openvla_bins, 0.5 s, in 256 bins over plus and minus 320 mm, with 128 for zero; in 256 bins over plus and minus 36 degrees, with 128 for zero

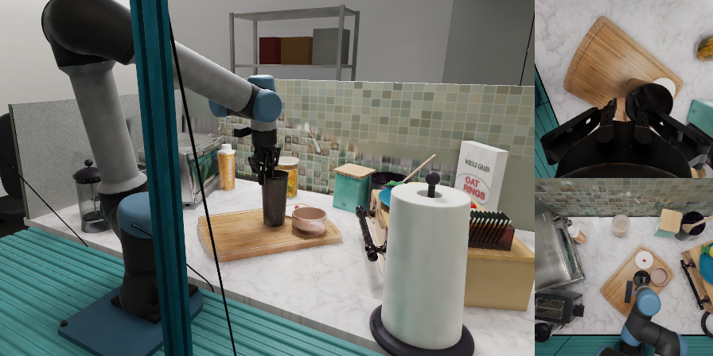R -4 -1 1131, 4 93 36, 60 -31 74, 32. Camera 527, 0 -95 -30

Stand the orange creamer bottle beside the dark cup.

125 100 130 133 107 141 205
